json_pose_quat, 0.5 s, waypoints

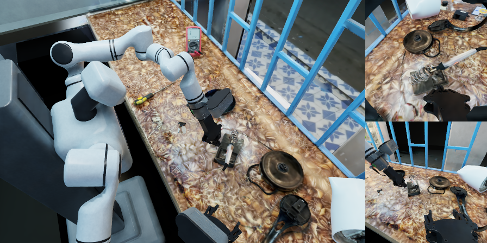R 238 -418 138, 74 30 -60, 39 -92 2, 62. L 375 -174 55, 26 -41 -87, -90 -43 -6, 4. Camera 72 -502 754, 27 54 -80, 90 -44 0
{"right": {"position": [0.238, -0.418, 0.138], "rotation": [0.081, -0.874, -0.184, -0.442], "gripper": 0.062}, "left": {"position": [0.375, -0.174, 0.055], "rotation": [0.107, 0.813, -0.525, 0.226], "gripper": 0.004}}

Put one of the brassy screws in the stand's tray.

{"left": {"position": [0.382, -0.200, 0.047], "rotation": [0.121, 0.844, -0.456, 0.254], "gripper": 0.000}}
